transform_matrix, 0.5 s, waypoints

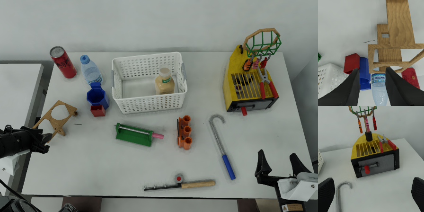R 181 -297 174, 98 -2 -20, -5 -98 -17, 88. L 250 399 141, 50 -23 -83, 42 91 0, 29. Camera 3 14 854, 44 3 -90, 2 -100 -3
right matrix: 0.192 -0.052 0.980 0.181 -0.178 -0.984 -0.017 -0.297 0.965 -0.171 -0.198 0.174; gripper: 0.088
left matrix: -0.756 0.420 0.502 0.250 0.351 0.908 -0.230 0.399 -0.552 0.002 -0.834 0.141; gripper: 0.029

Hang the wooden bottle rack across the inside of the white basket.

left matrix: -0.756 0.422 0.500 0.275 0.353 0.907 -0.232 0.386 -0.551 0.001 -0.835 0.099; gripper: 0.028
